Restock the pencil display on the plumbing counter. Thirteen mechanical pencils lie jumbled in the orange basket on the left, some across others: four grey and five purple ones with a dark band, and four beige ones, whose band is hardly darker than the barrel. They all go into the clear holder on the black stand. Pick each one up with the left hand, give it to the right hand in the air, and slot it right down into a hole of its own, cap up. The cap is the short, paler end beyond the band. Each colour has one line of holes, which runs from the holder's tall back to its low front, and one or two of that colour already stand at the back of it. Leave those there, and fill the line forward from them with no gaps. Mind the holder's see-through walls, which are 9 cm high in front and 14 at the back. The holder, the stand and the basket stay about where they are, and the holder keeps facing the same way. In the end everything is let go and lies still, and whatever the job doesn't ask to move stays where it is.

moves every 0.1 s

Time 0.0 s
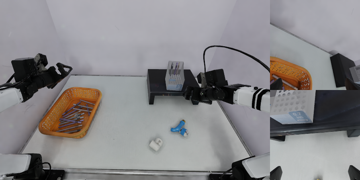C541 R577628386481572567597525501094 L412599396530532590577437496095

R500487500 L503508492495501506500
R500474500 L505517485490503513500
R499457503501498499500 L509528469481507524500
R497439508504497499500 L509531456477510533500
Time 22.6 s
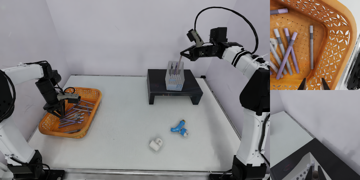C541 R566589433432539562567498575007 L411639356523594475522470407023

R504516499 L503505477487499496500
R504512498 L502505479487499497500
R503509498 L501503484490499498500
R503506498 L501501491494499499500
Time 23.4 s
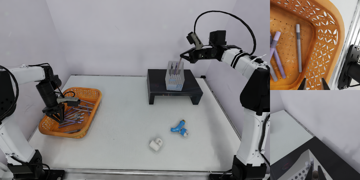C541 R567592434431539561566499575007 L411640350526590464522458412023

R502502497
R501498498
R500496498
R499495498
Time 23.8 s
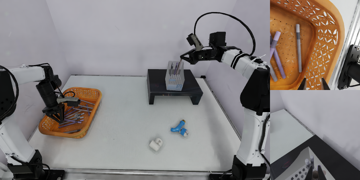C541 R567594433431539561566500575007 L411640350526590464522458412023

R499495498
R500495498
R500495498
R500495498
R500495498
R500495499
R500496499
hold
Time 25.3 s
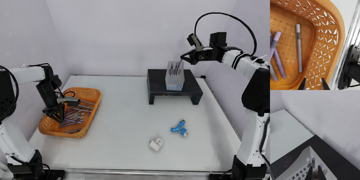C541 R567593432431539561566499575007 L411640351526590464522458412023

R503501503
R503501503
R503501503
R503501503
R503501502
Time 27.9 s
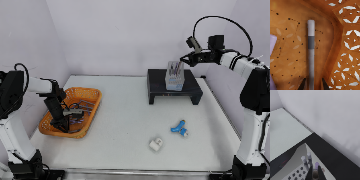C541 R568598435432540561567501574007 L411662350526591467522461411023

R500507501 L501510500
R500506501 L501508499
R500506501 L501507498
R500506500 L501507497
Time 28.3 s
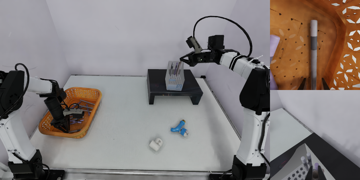C541 R568599435432541561568502574007 L411663351526591467522461411023

R500506499 L501507497
R500500498 L501506498
R499493497 L501506498
R499492497 L501505498
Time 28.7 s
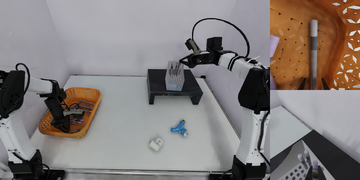C541 R568602436433542561568503573007 L411663351526591467522461411022

R499492497 L501506497
R499492497 L501505498
R499492497 L501505498
R499492497 L501505498
R499493497 L501505498
R499493497 L501505498
R499493497 L501505498
R499493497 L501505498
R499495498 L501505498
R499498499 L501505498
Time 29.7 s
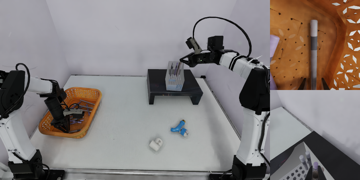C541 R568599435433541561568502573007 L411663351526591467522461411022

L501505498
R500503501 L501505498
R499503501 L501505498
R500504501 L501503498
R500505501 L501501498
R500506501 L501502497498500500491
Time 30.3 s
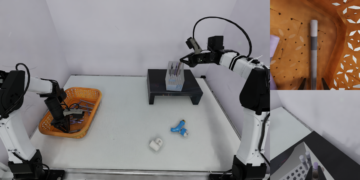C541 R568600435433542561568502573007 L411663351526591467522461411021

R500506502499500500494 L501503498498500500491
R500504502 L501502498498500500481
R500503503 L501501498499500500486
R500503503 L501501499499500500494
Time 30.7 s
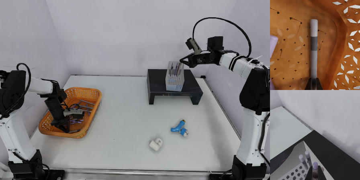C541 R568600434433542561568503573007 L411664351526590466523460411007

R500503503 L500501499500500500494
R500503503 L500501499500500500494
R500503503
R500503503
R500502503500500500515 L500485500
R500502502500500500515 L500470501
R500489502500500500514 L500443507501499498494
R500477502 L499417515503499497494
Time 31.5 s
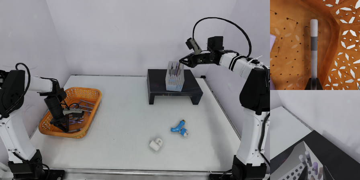C541 R568599435433542561568502573021 L411659351526590464523458412007

R494467496499500501527 L501401518511494492494
R488466488497499502526 L503397509516489486494
R477481474492498503517 L514410508519487488494
R467488463489497504500 L525421519522488492494
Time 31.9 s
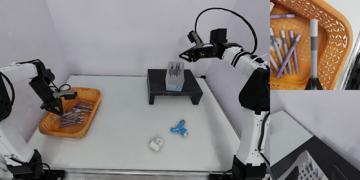C541 R567591433432541560567503574047 L410634358534593483530473409007

R453489450489496506500 L543437540526488500494
R447488439489496506500 L554448554529487505494
R446487435490497507500 L565457559533484503494
R447487438491498508500 L568459565538480500494
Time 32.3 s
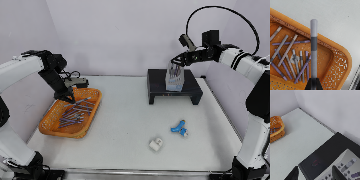C541 R550590415425545549561516577047 L428623369530595504535493407007

R447491441492499508500 L571459562541475492494
R447494444491499508500 L577458559542473485494
R447495445491500508500 L583462545540473474494
R447493446491500509500 L587461537538474466494
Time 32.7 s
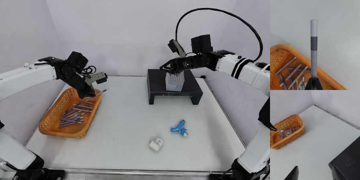C541 R532591396420545540555528579047 L452622377534587535550515415007

R449493448492501509500 L589458524535475456494
R451492451492501509500 L591450516534477448494
R453492463494502508500 L583443509531479444494
R455494474494503507500 L576438504528482443494
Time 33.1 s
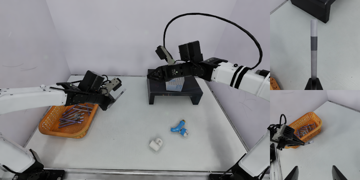C541 R515591379415543532549539578047 L477626373551566555567511426007

R457497492496504506500 L558433507524484449494
R458501504497504504500 L544432509521487455494
R460505519498505503500 L526439514517489466494
R460504527500505502500 L512450515513491476494
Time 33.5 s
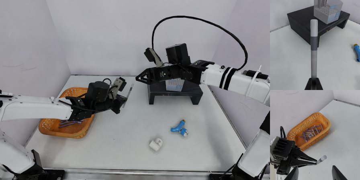C541 R502593377414542530548543576047 L490619372562541566574497432007

R467500526501505502500 L505458513511494483494
R472495522502504502500 L503463510509495487494
R481492515502503503500 L503467508508497490494
R489492509502503502500 L502470507508497491494
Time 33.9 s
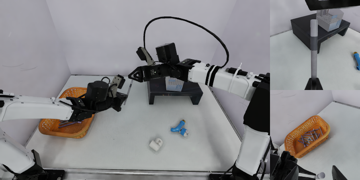C541 R495594383415542531549544576047 L490616373562536569576494435007

R494495505502503502500 L502472506507498492494
R495495504502502501500 L502475505506498493494
R495495504502502501484 L502480503505499495494
R495495503502502501484 L502484502504500496494
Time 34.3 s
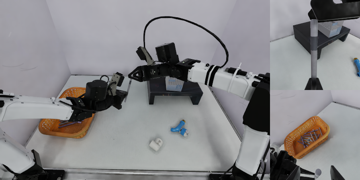C541 R495593383415542532549543575038 L491613375562530572577493436007

R495496503502502501489 L501487501503500497494
R496497503 L501490500
R498499503 L501493499
R500499503 L501495499
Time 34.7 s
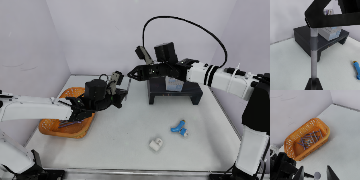C541 R494593384415541533550543575032 L491610375563527573577493436007

L500497500
hold
hold
hold
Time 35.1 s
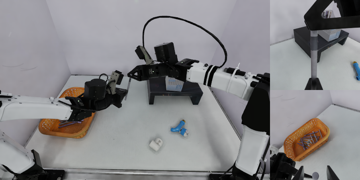C541 R493593384415541533550543575032 L491610375563527573577493436007

hold
hold
hold
hold
R501500500500500500468
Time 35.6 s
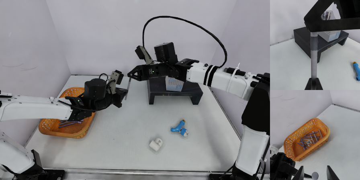C541 R493593384415541533550543575025 L491609375563526573577493436007

R501500500500500500468
R501500500500500500483
R501500500500500500494
R500500500500500500494
R500500500500500500494
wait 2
L500501500499501501520
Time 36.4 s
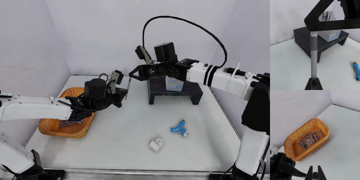C541 R493592384415540533550543575007 L491609375563526573577493436007

L500501500499500501520
L500501500499501501518
L501502498
L500503499
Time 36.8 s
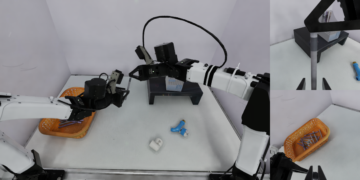C541 R493592384415540533550543575007 L491609375563527573577493436025

L501503499
L493497491
L485491482
R514494503503501498494 L475492484494496499500
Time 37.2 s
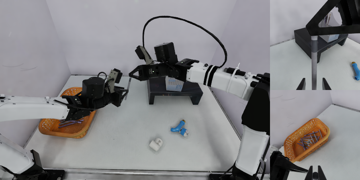C541 R493592384415540533550543575007 L489605373563525573577492436025

R527489506506502497493 L468502491488491500500
R551479511511504493494 L468527512476484501500
R573470515515506491493 L469548531467478503500
R588463513518507489493 L463553546460471502500
